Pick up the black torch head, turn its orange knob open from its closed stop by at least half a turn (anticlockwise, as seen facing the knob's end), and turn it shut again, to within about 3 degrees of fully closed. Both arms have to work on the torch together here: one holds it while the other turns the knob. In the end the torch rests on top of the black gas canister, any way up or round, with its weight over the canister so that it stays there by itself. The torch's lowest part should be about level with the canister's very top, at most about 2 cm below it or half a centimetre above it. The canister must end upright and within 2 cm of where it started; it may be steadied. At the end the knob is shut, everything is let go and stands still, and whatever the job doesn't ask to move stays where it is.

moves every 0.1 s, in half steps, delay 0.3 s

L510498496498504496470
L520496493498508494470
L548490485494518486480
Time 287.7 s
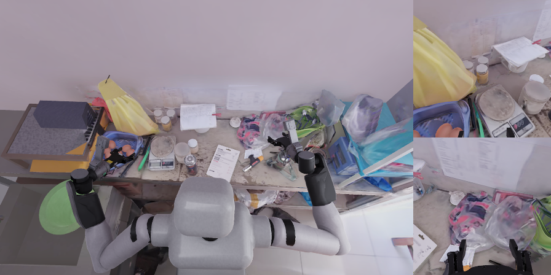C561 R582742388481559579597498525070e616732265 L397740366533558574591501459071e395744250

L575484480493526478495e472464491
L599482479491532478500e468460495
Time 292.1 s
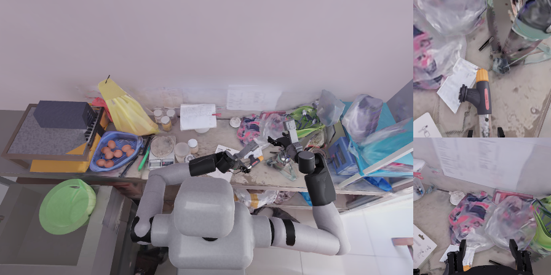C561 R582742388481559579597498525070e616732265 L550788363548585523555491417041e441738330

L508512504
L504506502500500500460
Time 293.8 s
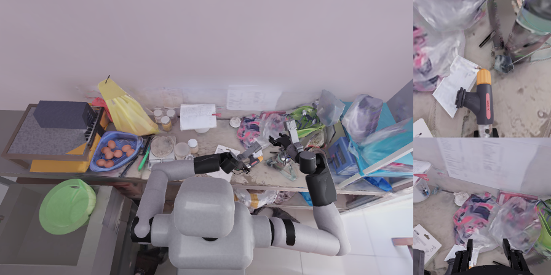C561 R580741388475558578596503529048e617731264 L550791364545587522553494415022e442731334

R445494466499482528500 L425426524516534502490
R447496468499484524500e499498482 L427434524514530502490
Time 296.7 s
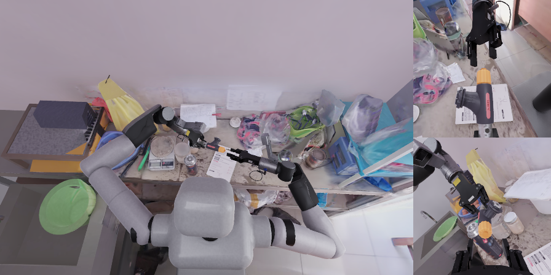C561 R520735362410516540541558570046e613737262 L492741375562577487462515409022e394686323

R466500513
R476502511
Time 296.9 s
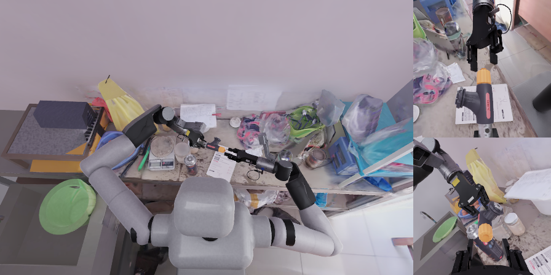C561 R517735363410516540542558570046e612739265 L492741375562577487462515409022e394686323

R484502510
R492502506500500500460
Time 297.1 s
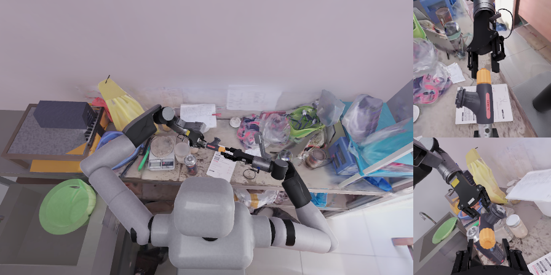C561 R513736364410516540541558570046e610741268 L492741375562577487462515409022e394686323

R496500502500500500460
R500502502500500500466
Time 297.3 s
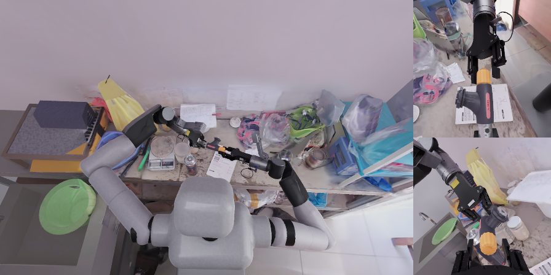C561 R511736365410516540541558570046e609743269 L492741375562577487462515409022e394686323

R500502500500500500477
R500502500500500500477
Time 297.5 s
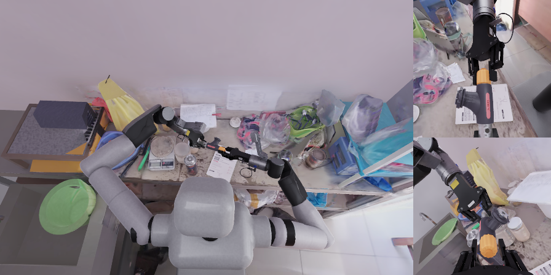C561 R510736365410515540541558571028e608743270 L492741375562577487462515409022e394686323

R500502500500500500477
R500500500522498491490
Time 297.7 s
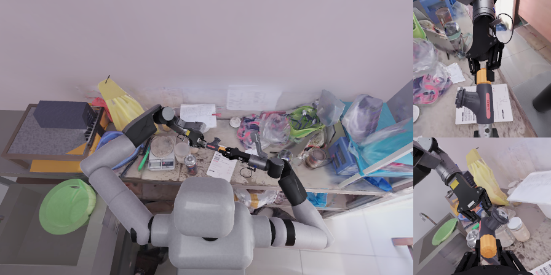C561 R510736365410515540541558571023e608743270 L492741375562577487462515409022e394686323

R500500500545494481490
R500502498567488470490
R500502498583484460490
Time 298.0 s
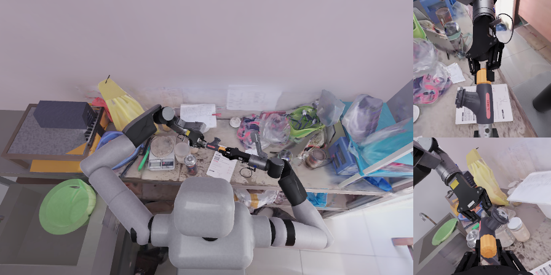C561 R510736366410515540541555573023e609743270 L492741375562577487462515409022e394686323

R500502498589484459490
R500502498589484459490
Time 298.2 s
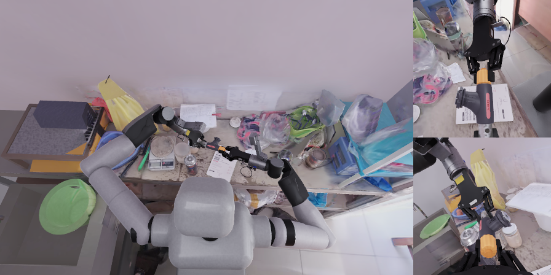C561 R510736366410514541543535583023e610741270 L492741375562577488463515409022e394686323

R500502498589484459490
R500502498589484459490
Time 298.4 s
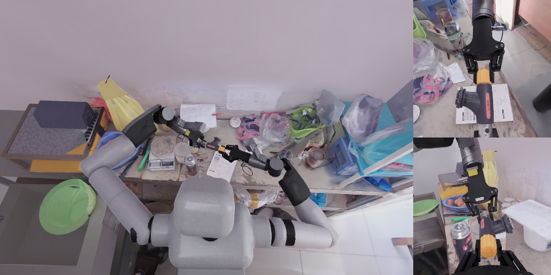C561 R510736366410515540541499591023e612739271 L492741375562577487462515409022e394686323

R500502498587484460490
R498502498587484460490
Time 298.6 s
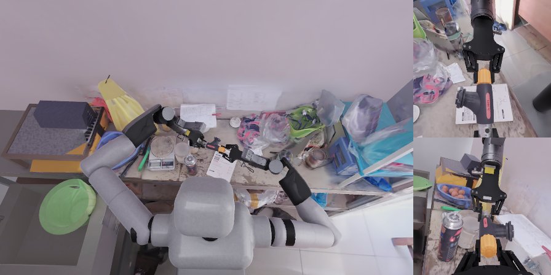C561 R510736366410515540533463587023e613737272 L492741375562577487462515409022e394686323

R498502498589484461490
R498500498589484461490
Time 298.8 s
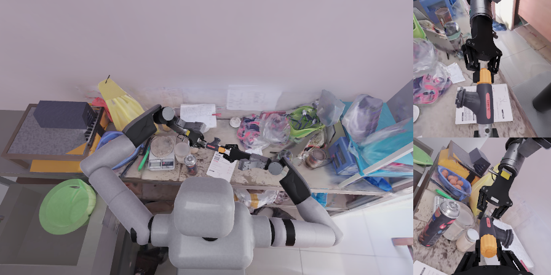C561 R510736366410515540520431570023e614736273 L492741374562577487462515409022e394686323

R500500498587484460490
R500500498587484460490
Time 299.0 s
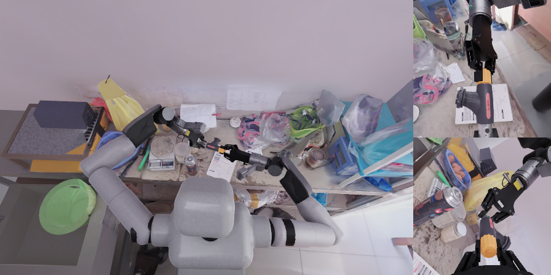C561 R510736366410515541504410543023e614736273 L492741374562577487462515409022e394686323

R500500498589484461490
R498502498587484462490
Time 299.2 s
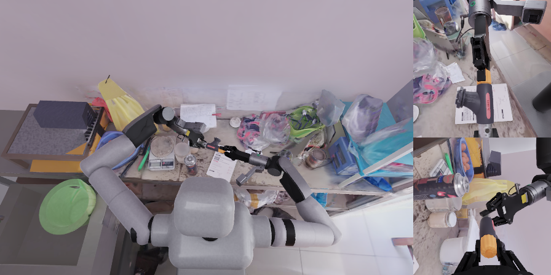C561 R510736366410515541488401510023e613737273 L492741374562577487462515409022e394686323

R498502498591484461490
R500502496595484457490e522470501
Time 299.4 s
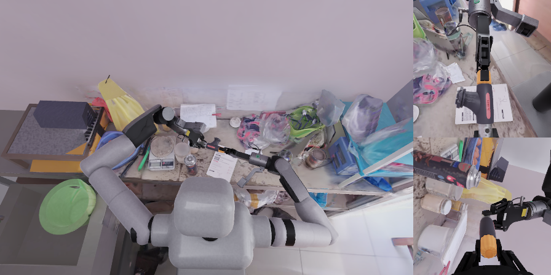C561 R510736366410515540474407476023e611740273 L492741374562577487462515409022e394686323

R500504494581486462490e530460503
R500506494561488470490
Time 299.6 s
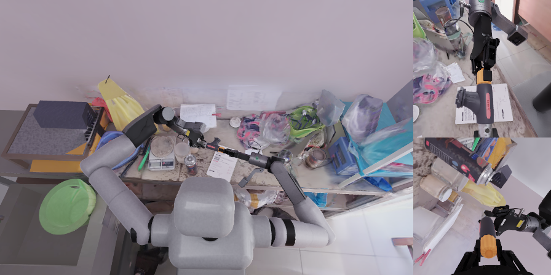C561 R510736366410515540464422448023e610741272 L492741375562577487462515409022e394686323

R498506496529494483490
R498506496506498494490
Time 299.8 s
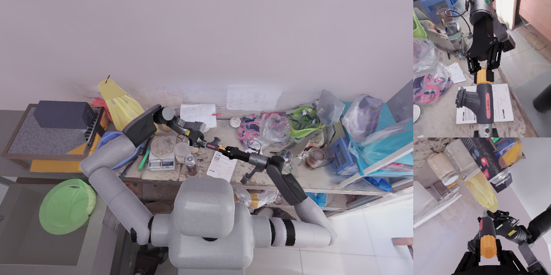C561 R510735366410514541458449425023e612739272 L492741375562577488463516409022e394686323

R500506498
R500504498
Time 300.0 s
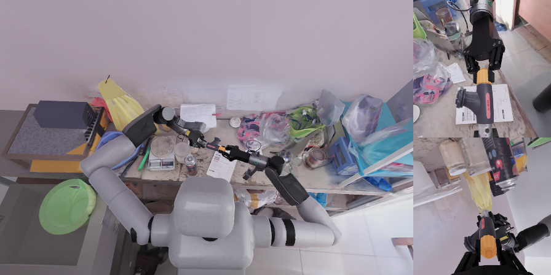C561 R510735366410514541457468416023e614736273 L492741375562577487462515409022e394686323

R500504498
R500504498
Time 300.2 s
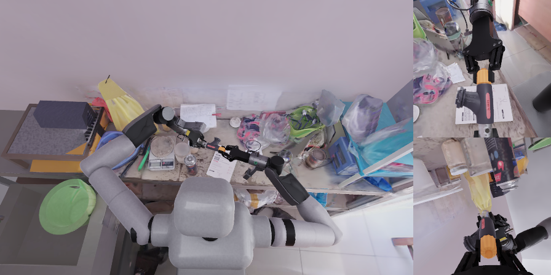C561 R510735366410515541457470415023e614736273 L492741375562577487462515409022e394686323

R500504498
R500504498
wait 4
R500502500478504509490
R500500500455506521490
R500498502431512532490
R500498502413516540490
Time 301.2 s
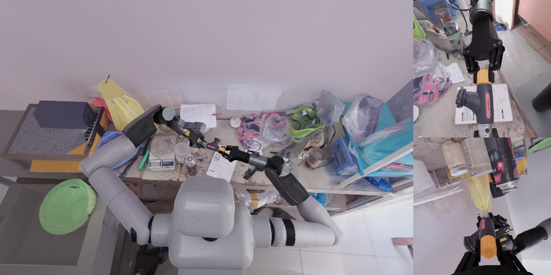C561 R510736365410515540457466416023e614736273 L492741374562577487462515409022e394686323

R500496502409516541490e486518500
R500498502409516541490e506494502
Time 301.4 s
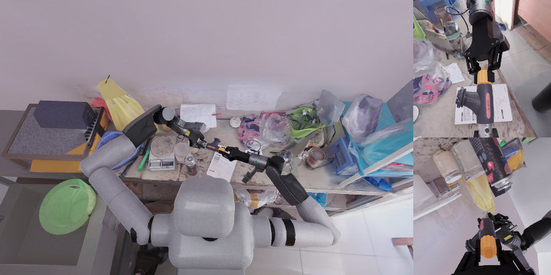C561 R510736365410515540458446427023e612738272 L492741374562577487462515409022e394686323

R500500502403516543490
R500500502399518545490
